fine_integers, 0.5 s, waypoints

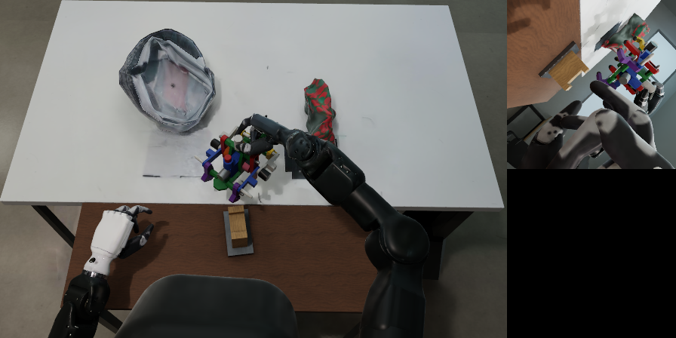R 585 20 225, -12 97 -22, 99 13 3, 20, tips -74 92 151, -80 134 160, -83 101 130, -110 121 131, -96 103 84. L 427 209 128, 37 -89 -27, 72 10 68, 24, tips 65 98 154, 69 145 159, 74 111 130, 101 133 132, 88 112 84. Camera 28 -40 1102, 49 2 -87, 5 -100 1
58469,2019,22483,-12508,-14595,-10278,1977,-7379,9155,15095,-8028,13429,16037,-8274,10145,12960,-11030,12091,13084,-9645,10329,8438,42700,20883,12830,15370,10294,-2682,2391,6503,9850,15399,6914,14477,15931,7382,11094,13010,10119,13273,13221,8836,11167,8362

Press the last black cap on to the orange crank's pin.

63178,3372,20724,-14149,-13261,-12671,0,-7384,9131,15102,-8018,13362,16020,-8277,10147,12963,-11026,12081,13079,-9645,10329,8438,42697,20900,12800,15365,10303,-2682,2950,6501,9897,15385,6909,14439,15921,7375,11086,12999,10117,13268,13219,8835,11167,8361
